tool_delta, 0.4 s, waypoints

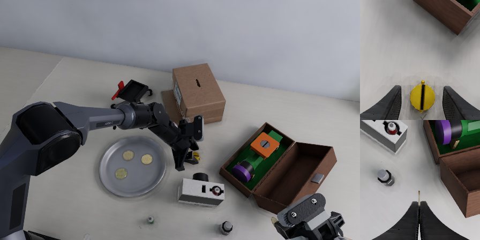R 213 537 125, -27 83 49, 87 -1 49, 1. L 45 661 366, 54 84 -4, -8 0 -100, 42. Camera 688, 0 80 60, 100 0 0

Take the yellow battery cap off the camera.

R500500500500500500499 L522510467500500500495
